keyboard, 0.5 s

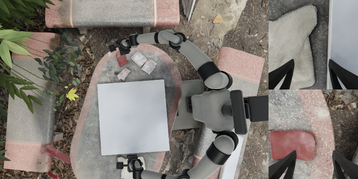R -102 1329 361, -38 92 -13, -35 -2 94, 59. L -24 1335 -416, -20 98 -2, -4 1 100, 58. Camera 1390, 0 100 6, 100 0 0

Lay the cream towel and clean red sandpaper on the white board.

L> a1 r1
